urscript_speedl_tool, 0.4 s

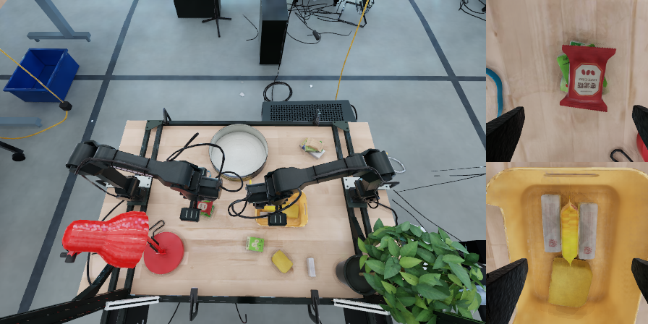R 110 798 191, 1 100 1, 2 -1 100, 80. L -174 776 203, 0 100 1, -8 0 -100, 80. Camera 910, -1 91 41, 100 1 0

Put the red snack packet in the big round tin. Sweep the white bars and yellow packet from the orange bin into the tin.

speedl(in_tool([0.010, -0.010, 0.027, -0.01, 0.00, 0.01]), a=5) # right
rq_move(0) # right
speedl(in_tool([0.003, 0.011, 0.031, -0.01, 0.00, 0.02]), a=5) # left
rq_move(0) # left
